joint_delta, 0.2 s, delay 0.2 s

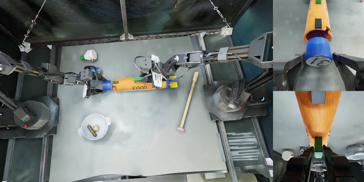R joints -27 1 40 -113 -18 97, 128 -58 90, 2 68 -73, -100 4 1, 16. L joints 43 14 61 54 -50 -17, 133 132 31, -5 -86 -50, -100 4 4, 52. Camera -181 -17 835, 32 -1 -95, -9 -100 -1

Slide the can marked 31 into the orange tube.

R500500500500500500484 L468502463483517486484
